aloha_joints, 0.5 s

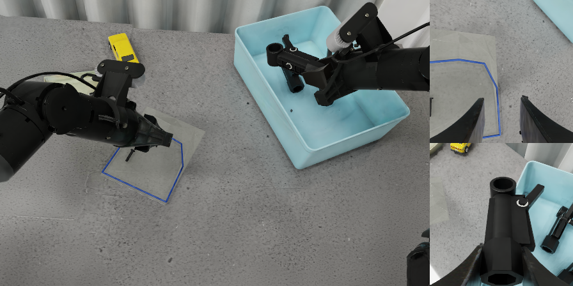R joints -11 100 -99 39 67 -62, 440 -239 209, 52 49 -70, 71 -70 4, 30. L joints -28 94 -83 -26 51 6, 350 34 140, 31 -53 -79, -44 -82 37, 27. Camera 0 -3 714, 50 -10 -86, -2 -99 11
[-0.497, 1.639, -1.457, -0.456, 0.899, 0.110, 0.27, -0.195, 1.741, -1.723, 0.686, 1.175, -1.075, 0.30]

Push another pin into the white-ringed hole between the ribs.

[-0.281, 1.431, -1.301, -0.107, 0.869, 0.032, 0.27, -0.218, 1.950, -1.879, 0.642, 1.139, -1.130, 0.00]
